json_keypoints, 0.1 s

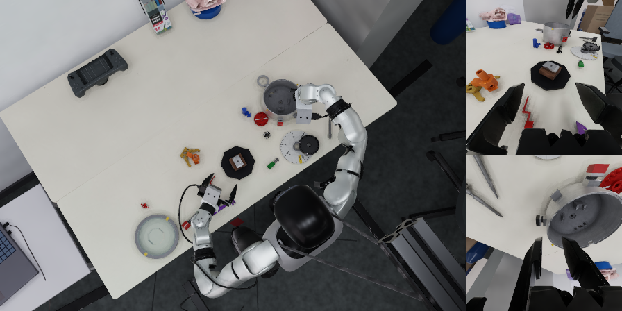R 340 -277 109, 20 -15 -97, 61 80 0, 27. L 255 94 59, 43 -84 -34, -87 -48 7, 81. Camera 76 163 1440, 17 -10 -98, -56 -83 -1
{"right": {"points": [316.6, -258.4, 225.3, 326.0, -295.5, 109.2, 354.7, -257.9, 109.1]}, "left": {"points": [202.7, 194.2, 98.9, 210.6, 69.4, 62.2, 299.1, 118.3, 55.0]}}

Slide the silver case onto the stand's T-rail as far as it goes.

{"right": {"points": [316.6, -258.5, 225.6, 326.3, -295.6, 109.4, 354.8, -258.1, 109.4]}, "left": {"points": [214.2, 215.2, 102.7, 212.1, 89.4, 68.7, 305.1, 130.0, 64.7]}}
